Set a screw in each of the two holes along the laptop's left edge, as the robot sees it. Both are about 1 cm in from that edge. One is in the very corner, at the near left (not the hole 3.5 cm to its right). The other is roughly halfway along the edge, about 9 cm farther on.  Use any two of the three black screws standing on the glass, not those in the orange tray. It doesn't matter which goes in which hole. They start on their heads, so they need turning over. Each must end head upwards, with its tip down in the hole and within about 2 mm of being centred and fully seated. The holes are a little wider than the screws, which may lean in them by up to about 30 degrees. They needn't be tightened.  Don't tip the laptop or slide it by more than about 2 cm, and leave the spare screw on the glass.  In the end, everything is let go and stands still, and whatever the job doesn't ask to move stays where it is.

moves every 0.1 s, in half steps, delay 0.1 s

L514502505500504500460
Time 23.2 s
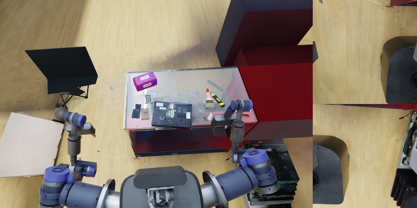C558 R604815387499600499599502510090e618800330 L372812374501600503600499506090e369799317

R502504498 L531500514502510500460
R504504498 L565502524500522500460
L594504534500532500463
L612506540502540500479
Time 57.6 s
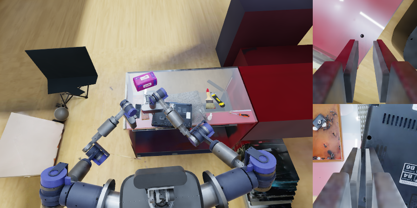C558 R486822424498597524600500508004e550770350 L443831403501600499556499417013e389782343

R509508511
R511514515
R507514511
R502514504
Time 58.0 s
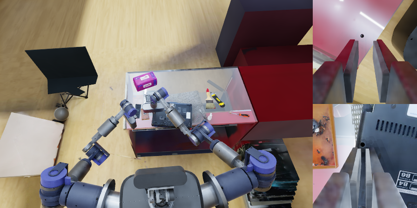C558 R487824427498597524600500508004e551769351 L443831403501600499556499417013e389782343

R500512500
R500508500
R500506500
hold
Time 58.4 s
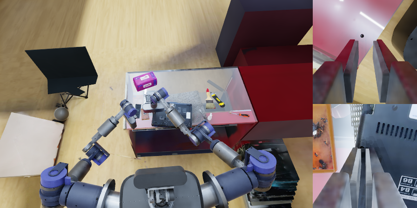C558 R487826427498597524600500508004e551770351 L443831403501600499556499417013e389782343

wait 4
R500502500
R500504500
R498504498
R500502500
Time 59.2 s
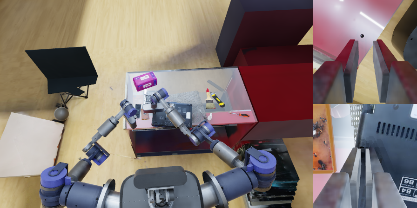C558 R487826427498597524600500508004e551770351 L443831403501600499556499417013e389782343

R500504500
R500504500
R500504500
hold
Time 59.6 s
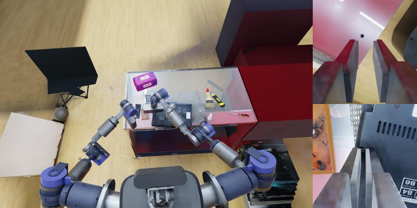C558 R487827427498597524600500508004e551770351 L443831403501600499556499417013e389782343

R500502500
R500502500
R500502500
R500502500
R500502500
R500502500
R500504500
hold
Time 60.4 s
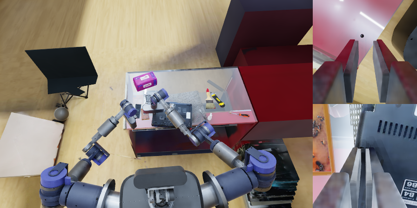C558 R487828427498597524600500508004e552770351 L443831403501600499556499417013e389782343

R500502500
R500500500
hold
hold
R500498498
R500496498
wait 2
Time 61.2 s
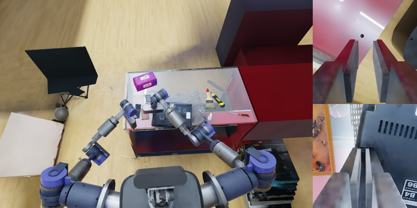C558 R487828427498597524600500508004e552770351 L443831403501600499556499417013e389782343

hold
R500500500500500500514
R500498500500500500509
hold
hold
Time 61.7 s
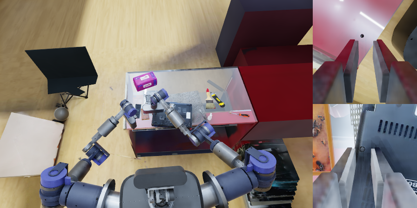C558 R487828427498597524600500508013e552770351 L443831403501600499556499417013e389782343

hold
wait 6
L502504500
L502508502
L502514506
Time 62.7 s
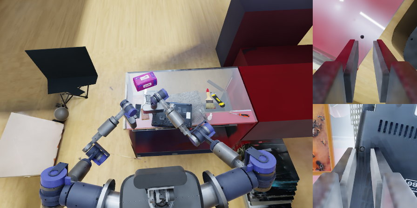C558 R487828427498597524600500508013e552770351 L444832404501600499556499417013e389782343

L502518506
L502514504
L500510502
L500504502
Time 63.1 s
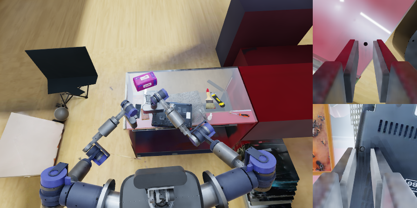C558 R487828427498597524600500508013e552770351 L444834405501600500556499417013e389783343

L500502502
hold
hold
hold
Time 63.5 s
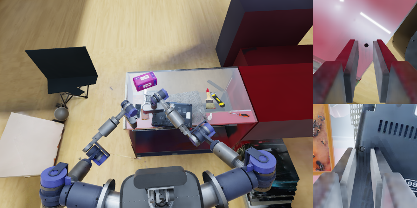C558 R487828427498597524600500508013e552770351 L444835405501600500556499417013e389783343

hold
L500502500
L500504500
L500506500
L500506500
L500506500
L500504500
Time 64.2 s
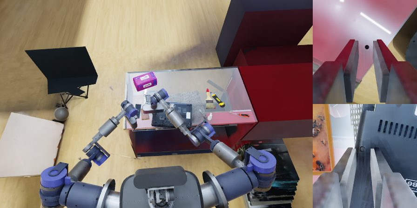C558 R487828427498597524600500508013e552770351 L444836405501600500556499417013e389783342

hold
L500502500
hold
L500502500
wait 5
L500502500
L500502500500500502495
L500500500500500502495
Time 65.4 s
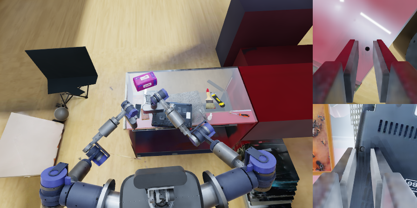C558 R487828427498597524600500508013e552770351 L444837405501600500555499417008e389783342

L500500500500500500495
L500500500500500500495
hold
hold
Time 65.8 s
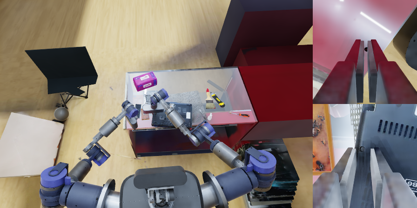C558 R487828427498597524600500508013e552770351 L445837405500600499555499416003e390783342

hold
L500500500500498500509
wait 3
R500496500502496502500 L500496502502502496500
R500492500506494506500 L500490500503502490500
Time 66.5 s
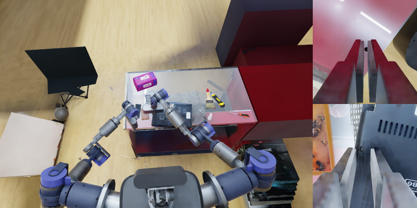C558 R487827427497597525600501510013e553772350 L444837405501600500555500417003e388784342

R502482500511486513500 L498476500505504480500
R504472498515478517500 L500464502510506473500
R504470498519476521500 L500460504512506465500
R504468498520472525500 L500458504513508461500
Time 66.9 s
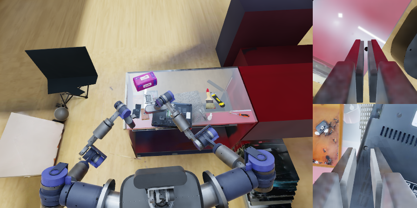C558 R487821427480592534596511525013e562782346 L445829406522597507551495414003e381787337

R504466498520470525500e576556477 L500458506513508461500
R504466498522472526500e576548477 L503458508513508461500
R502466496522470526500 L505460510513508461500
R502468496520470525500 L507460511513508459500
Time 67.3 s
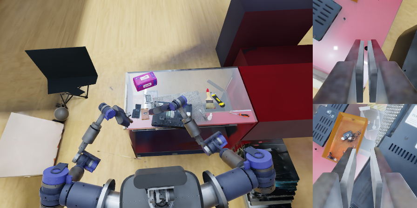C558 R486813426454579540583523551013e577792340 L446820408550585514542490410003e371792329

R502466498520472527500 L507460513513508459500
R500466496522472528500 L507462513513508461500
R498468496520472525500 L511462515513508461500
R496466496520470525500 L513462515513508459500
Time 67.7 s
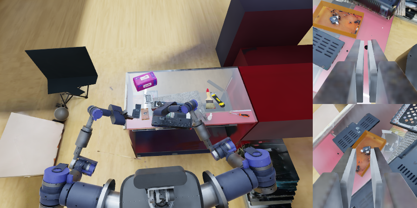C558 R485805425430560538563527573013e589798336 L448811411575564517532488406003e368796322

R492464497520470525500 L513464517511508459500
R492468495520472527500 L515464517511508459500
R488466495520472527500 L519464517513508459500
R486468493518472525500 L519466519513508459500
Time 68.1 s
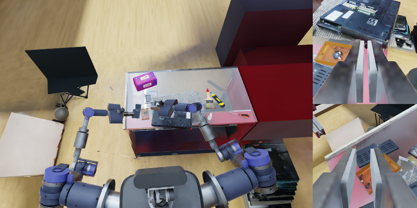C558 R483797423412539527538524589013e595800334 L451804415592536516521490403003e370798319

R480468495520470527500 L521466519511508459500
R476470494520470527500 L523464520511508459500
R470476494520470527500 L527466520513508459500e550492527
R464482494520470527500 L529468520513508459500e552486538
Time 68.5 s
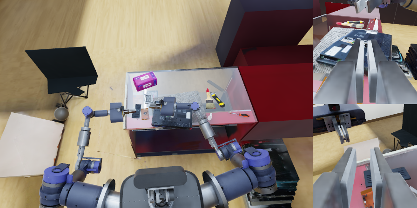C558 R479792423402517510512511599013e592797338 L456797419599504513513495401003e378798323

R462490495514474523500 L531472516510508465500
R464498496513478519500 L529476514508506470500
R472500498509486513500 L525484510505504478500
R480502501505492508500 L522488505503504486500
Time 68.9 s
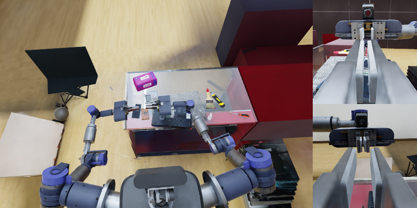C558 R472792422400502495495502600013e584792344 L462793422598481508508499400003e385795329

R486502501504496504500 L516492503502502494500
R490500499 L510494501
R494500500 L506498500
hold
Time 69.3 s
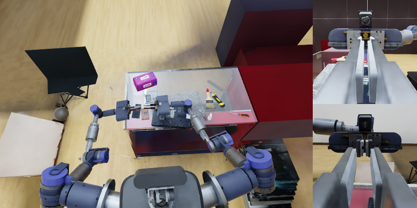C558 R470792422400500493493500600013e581790346 L464792422597478506506500400003e387793332

hold
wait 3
R496500500
R494502502
R492504501
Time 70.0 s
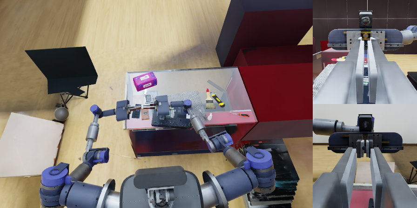C558 R469792422400500493493500600013e580789347 L464792422597478506506500400003e387793332

R490504499
R492502499
R494502500
hold
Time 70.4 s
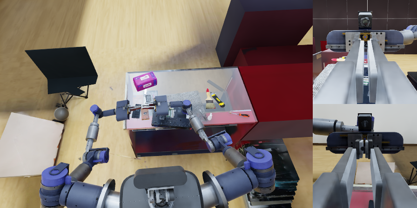C558 R467792422400500493493500600013e579789347 L464792422597478506506500400003e387793332

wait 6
R498500500
R496502500
hold
R498500500
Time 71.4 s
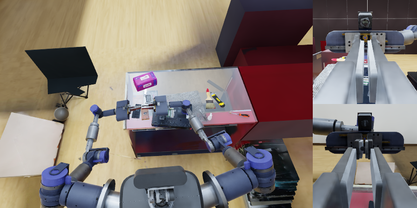C558 R467793422400500493493500600013e579788347 L464792422597478506506500400003e387793332

R498500500
R500500500
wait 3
R500500500500500500495
R498500500500500500495
R500500500500500500495
R500500500500500500495
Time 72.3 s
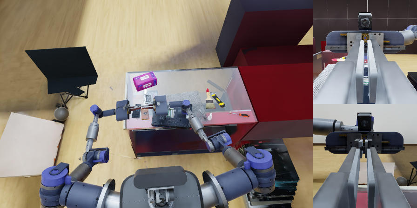C558 R466793422400500493493500600004e579788347 L464792422597478506506500400003e387793332

hold
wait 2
R500500500500500500508
hold
hold
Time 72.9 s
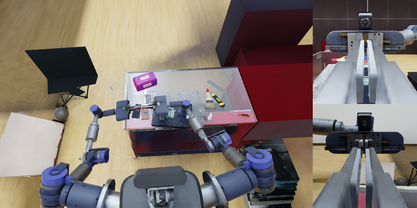C558 R466793422400500493493500600004e579788347 L464792422597478506506500400003e387793332

hold
L500500500500500500514
L500500500500500500510
hold
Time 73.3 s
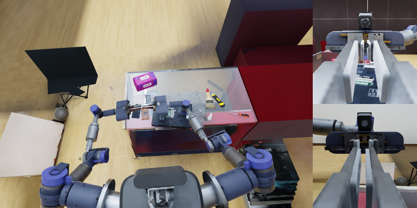C558 R466793422400500493493500600004e579788347 L464792422597478506506500400014e387793332

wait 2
R502500498
R504500500498500498500 L498500500
R508500501494502494500 L496500500
R512500501494504494500 L492502499500500502500
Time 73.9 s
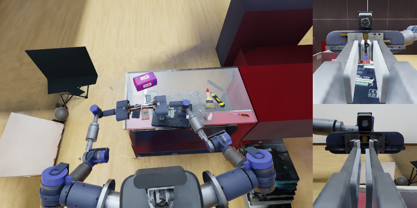C558 R466792421400502493493502600004e580789347 L464791422597478506506500400013e387793332

R516502499495504492500 L492502499500500504500
R516502499493504489500 L492502499500500504500
R518502499493504489500 L490502499500500504500
R518502499493504489500 L490502499
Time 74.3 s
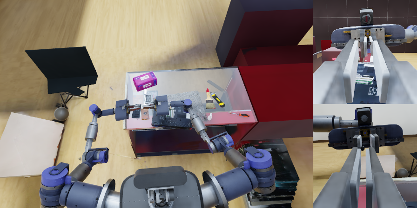C558 R469792421400508496497508600004e583791345 L463791422598480506506501400013e386793331

R516504499493506489500 L490502499500500504500
R516504497493506489500 L490502499
R516504495495506490500 L490502499500500504500
R516504497495506490500 L490502499
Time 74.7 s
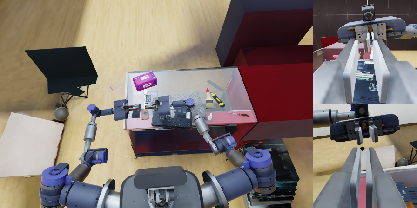C558 R473792420401516500502514599004e588793343 L461792422598483506506500400013e384794331

R516506497493506489500 L492502499500500504500
R516504497493506487500 L492502499
R516504493495506488500 L490502499500500504500
R516504493495508490500 L490502499
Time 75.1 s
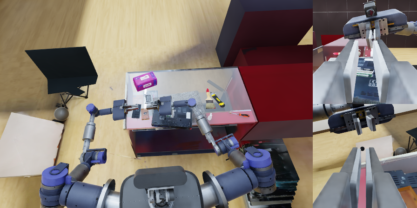C558 R476793419403525503508519598004e592795342 L459792422599486506506500400013e383794331

R515508493495508490500 L490502499500500504500
R515508493495506488500 L490502499
R513506493495508488500 L490502499500500504500
R513506493495508490500 L490502501
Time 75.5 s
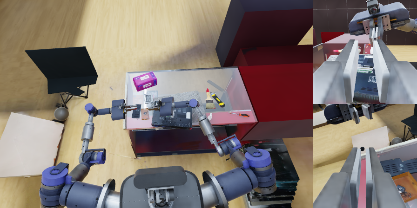C558 R479794418406534508516522596004e595796341 L457792422599488506506500400013e381794330

R513508491495508490500 L490502499500500504500
R511508491495508488500 L492500499
R511510491495508488500 L492502499500500504500
R511510491495510490500 L490502499
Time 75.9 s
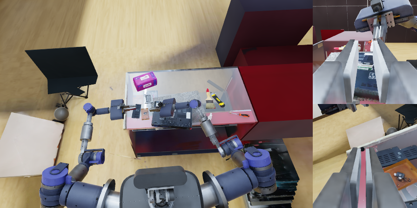C558 R481796416410542512524525594004e598797340 L455793422599491506506500400013e380794330

R509510489495510490500 L490500499500498504500
R509510489495510488500 L490502499
R507510490495510488500 L490504499500500504500
R507510490495510488500 L490502499
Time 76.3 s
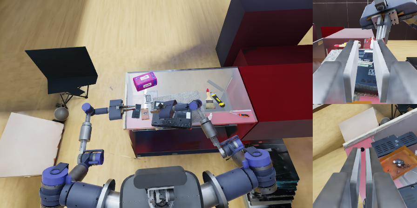C558 R483798414415550517534527590004e599797339 L453793421600494507507500400013e378794329

R507510490495510488500 L492500499500500504500
R505510488495510490500 L492500499
R505510488495510490500 L490502499500500504500
R505510490495510488500 L490502499
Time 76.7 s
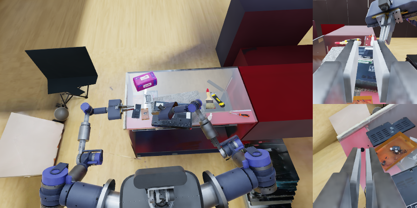C558 R485801412422559522544528585004e599797339 L451793421600496507507500400013e377794329

R503510490495512488500 L490500499500500504500
R503510490495512490500 L490502499
R503510490495512490500 L490502499500500504500
R501510490495512488500 L490502499
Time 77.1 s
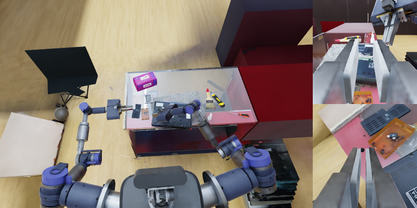C558 R486804410430566526555527579004e596797339 L449793421600499507507500400013e375794329

R501510490495512488500 L490502499500500504500
R501510490495512490500 L490500499
R501512490495514490500 L490500499500500504500
R501512490493514487500 L492502499
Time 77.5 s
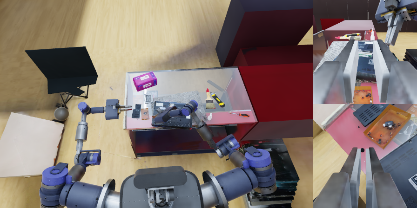C558 R487806408439573529565525572004e592797340 L447793421600502507507500400013e374794329

R499512490493512487500 L492502499500500504500
R499510492495514490500 L490502499
R499512492495514490500 L490500499500500504500
R499512492495514488500 L490500499
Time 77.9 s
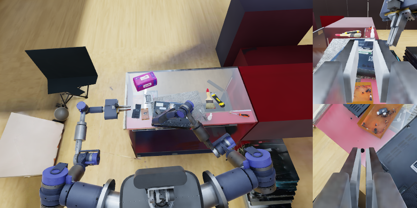C558 R486809406449580532574523563004e586795340 L445794421600504507507500400013e372793329

R499510492495514488500 L490502499500500504500
R499512492493514489500 L490502499
R498512494493516489500e462492495 L490500499500500504500
R498512494495516490500e462492495 L490500499500500506500
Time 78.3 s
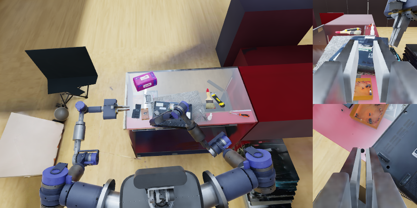C558 R487812404460586533583519553004e579793341 L443794421600507507507500400013e371793329

R496512494493516489500 L490500499
R496514494493516489500 L490502499500500504500
R496512494493516489500 L492502499
R498514496493516489500 L492500499500500504500
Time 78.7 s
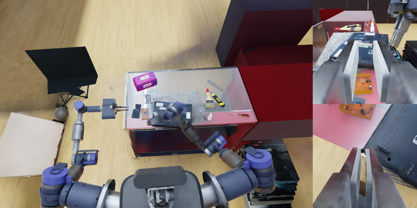C558 R486815403471590532590514540004e572791340 L441794421599510507507501400013e369793329

R498512496495516490500 L490500499
R498512496493518489500 L490500499500500504500
R496514498493518489500 L490500499
R496514498493516489500 L490500499500500504500
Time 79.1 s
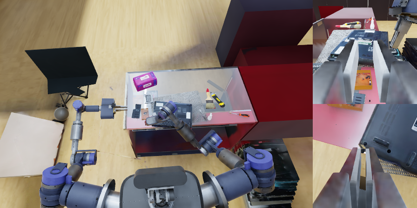C558 R486818402483594530596509527004e565787341 L439794421599513507507501400013e368792329

R498514498493518489500 L490500499
R498512498493518489500e475474518 L490500499500500504500
R496512498493516491496e483474521 L492500499
R498510502495514492500 L492500499e504500502
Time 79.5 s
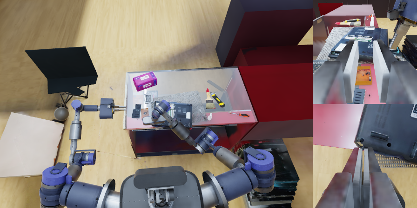C558 R486821402494596527599502513000e560783343 L437794420599515507507501400013e367792329

R500500500500500500500 L500500500
R500500500500500500500 L500500500
R502506500498504498500
R500502500500502498508
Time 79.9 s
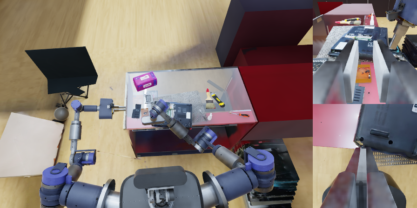C558 R486822402497597526599501510000e558782344 L437795420599516507507500400013e367792329

hold
hold
hold
hold
R500500500500500500536
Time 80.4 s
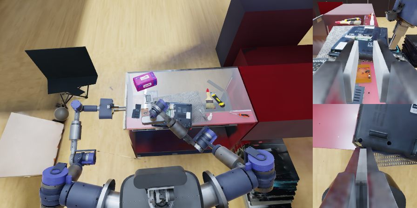C558 R486822402497597526599501510000e558782344 L437795420599516507507500400013e367792329

R500500500500500500536
R500500500500500500518
hold
hold
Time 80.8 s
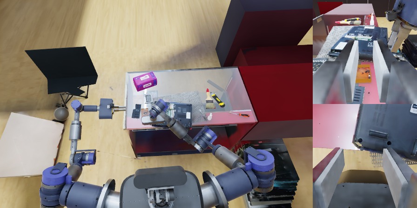C558 R486822402497597526599500510037e558782344 L437795420599516507507500400013e367793329

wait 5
L509508493500500500517
L517516487500500500517
L538536472
L555550460500502500500
